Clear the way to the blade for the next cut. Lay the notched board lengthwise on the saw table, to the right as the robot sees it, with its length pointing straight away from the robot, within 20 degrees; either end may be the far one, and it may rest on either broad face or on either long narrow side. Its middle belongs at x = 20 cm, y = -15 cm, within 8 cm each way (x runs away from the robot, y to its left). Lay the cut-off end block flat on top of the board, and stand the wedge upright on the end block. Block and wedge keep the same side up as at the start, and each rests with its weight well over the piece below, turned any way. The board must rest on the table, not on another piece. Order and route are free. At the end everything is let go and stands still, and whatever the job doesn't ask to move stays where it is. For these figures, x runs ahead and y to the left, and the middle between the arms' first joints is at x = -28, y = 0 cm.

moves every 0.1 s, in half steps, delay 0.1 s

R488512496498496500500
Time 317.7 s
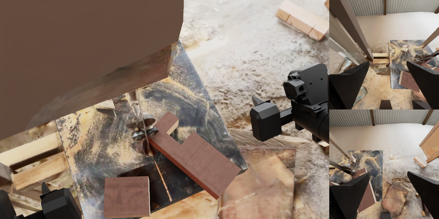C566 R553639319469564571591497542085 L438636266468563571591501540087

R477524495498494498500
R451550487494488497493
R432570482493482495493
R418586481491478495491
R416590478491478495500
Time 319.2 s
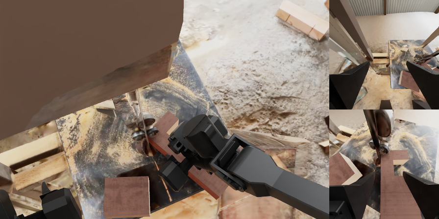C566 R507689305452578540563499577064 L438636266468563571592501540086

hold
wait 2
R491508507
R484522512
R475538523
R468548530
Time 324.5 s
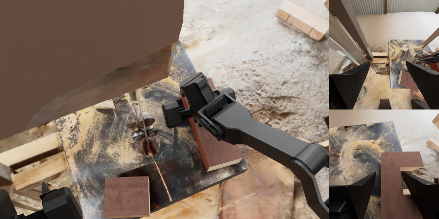C566 R518698340481579559595499531060 L438637266468565570591499542081

R504452440501488494500 L525572506488470456489
R489462418502468486488 L531590506483462447479
R473480405503452480488 L531592506481460445490
R460498396503440476487 L533592509481460445475
R454504393504434474492 L533588511481460445493
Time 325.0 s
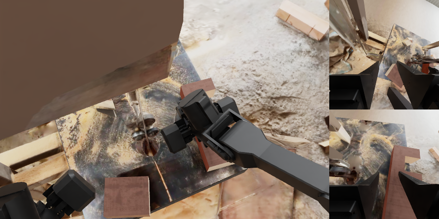C566 R515690323475580555584490553043 L445656267479583552568474568041

R452506392506432473485 L533586513479460445483
R452504392506432473500 L532586515477460444500
R453504390504432472491 L530578516477462444494
R453504390504430472500 L530574518475462446505
R454504395506434475500 L528568520475464448500
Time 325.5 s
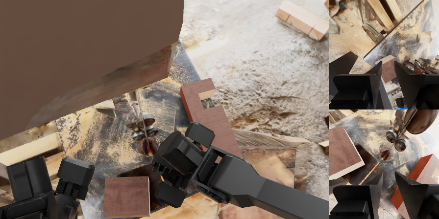C566 R503691296465585539536474589025 L453678270507594533525467591025

R457502399505438477500 L525562522477466450500
R470502427504454482500 L516544516485476464500
R481502451502468488500 L511530510489484476500
R491502481501486494500 L505512505495494489500
R497502494 L502504502
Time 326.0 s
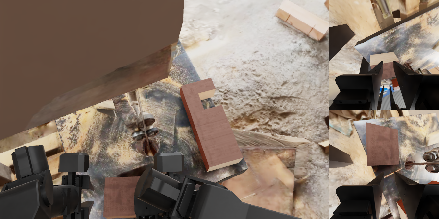C566 R495691277465590526493469595023 L458689273530593523495478597023

hold
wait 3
R498512502 L502514500
R498526502 L502528502
R492542503 L508544503
R488552502 L511550506
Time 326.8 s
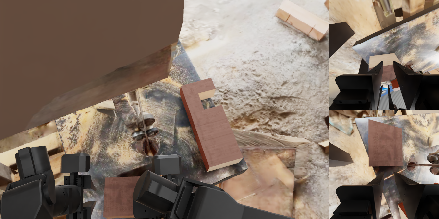C566 R495694277465590526492469595023 L459693274531592522494478597023

R486538500 L514540502
R486520498 L514522502
R484506500 L516508502
R484502502 L518502500
R484498500 L514502500
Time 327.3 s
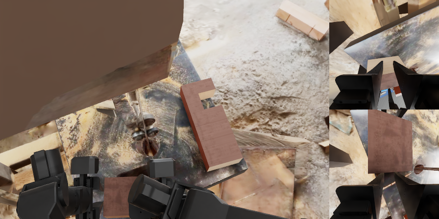C566 R492701277466590526492470595023 L462700274530593523494478597023

R484498498 L516502500
R486490498 L516494498
R490482499 L514486498
R503468505501496506500 L528470504501498496500
R519456511501492506500 L542460506501496496500
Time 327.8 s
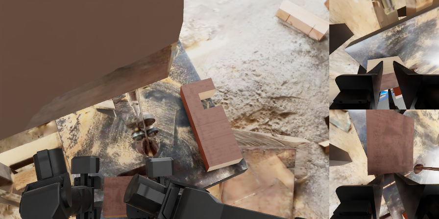C566 R492701277469591526492470595023 L462699275527593523493478597024

R521458511501492504500 L543464508501494496500
R515466508501492504500 L540474505501496496500
R504480503499494504500 L526486502
R494486499499496506500 L516494500
R488490498 L512498500
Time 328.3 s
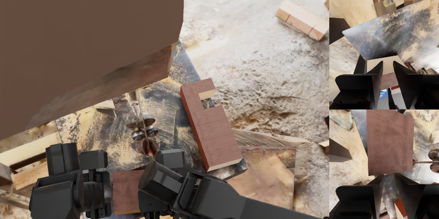C566 R498695280468591525487470594023 L468693276526593524489478597024

R488490498 L512498500
R488490498 L512498500
R486488498 L512498500
R488488498 L512498500
R488490496 L512498502
R488488498 L512498500
R488490498 L512496500
R488490498 L512498500
R488488498 L510498501
R488488498 L512496500
R499484504501496504500 L526492504501498496500
R515482510501492504500 L541490508501496496500
R545474522501486504500 L571480514501490494500
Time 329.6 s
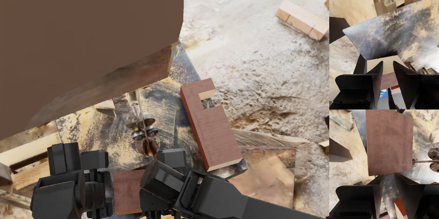C566 R500695281467591525487470594023 L469692276526594524487478597024

R566468531501480504500 L595472517501484494500
R582464538501478504500 L610468521501482494500
R587462540501476504500 L616464524503480494500
R587466540501476504500 L617466528503482494500
R587468542501478504500 L617470530501484494500
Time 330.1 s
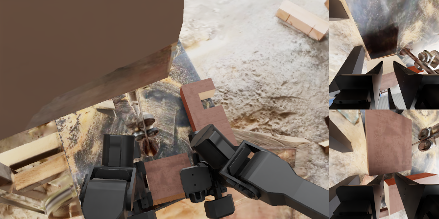C566 R520688290464591519473470592023 L491686281522593529472478593024

R584476548502484502500 L611474542501490494500
R581480554502488502500 L608480549501494494500
R568484564501496504500 L593482569503500496500
R559488573501502504500 L582484582503508496500
R539500566501506504500 L560498577503512496500
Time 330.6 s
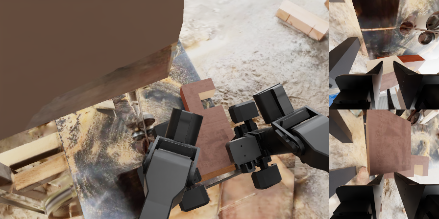C566 R542684305462591517467469589023 L514683295519593530464478591024

R525510556499506504500 L547506567503514496500
R506520531 L531518539503510496500
R496524512 L520522517503506496500
R492518501 L516520502
R490512499 L516508500
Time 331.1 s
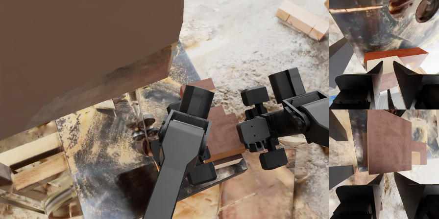C566 R548688315462591519471469591023 L519687306522593530470477593024

R496502499 L508500497
R504500499 L503500494
R514498502 L491498491
R523494505 L483494490
R516494504 L485496492
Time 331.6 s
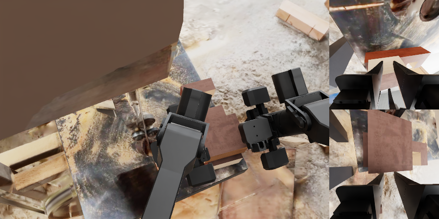C566 R549689315459590517471469590023 L519687305525592530471478593024

R506498503 L492498497
hold
hold
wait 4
R511498506500504500500 L497490492
R523492509500508500500 L497482481502502502500
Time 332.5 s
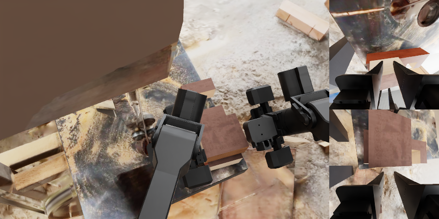C566 R551688316459590517470469590023 L518687304525592530471478593024

R548480517502518500512 L471474462518510515500
R568472521502524500512 L447472446531520524500
R584464524500528500528 L408482449544530532500
R588458522500528500520 L381492457549534537500
R584456518500526500532 L363494485544536534512
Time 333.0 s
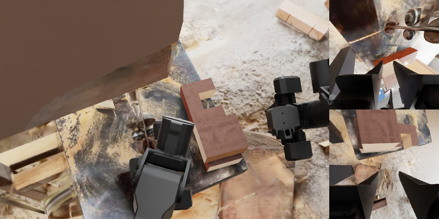C566 R566682321463589525487469594052 L504681294517587547491454588024

R579458515500524500518 L363492509535536527512
R555470512500518500519 L371494543525536524521
R537480509500512500505 L380496566521534525515
R516490504500506500505 L399498591516534528524
R506498501 L411506605512534528514
